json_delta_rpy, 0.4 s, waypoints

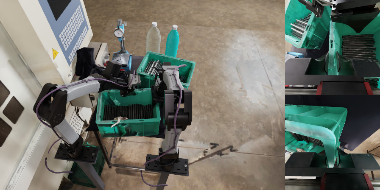R 258 -141 108, -1 33 -95, 17 -93 -32, 24. L 324 -23 144, 31 -77 -55, -95 -20 -25, 25. Camera -326 -149 956, 61 8 -79, 13 -99 0

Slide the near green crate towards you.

{"right": {"position": {"x": 11.1, "y": -35.3, "z": 18.4}, "rotation": {"roll": -3.0, "pitch": -3.9, "yaw": -0.8}, "grip": 0.00}, "left": {"position": {"x": 34.0, "y": -19.3, "z": 14.6}, "rotation": {"roll": -1.9, "pitch": -7.7, "yaw": 0.4}, "grip": 0.00}}
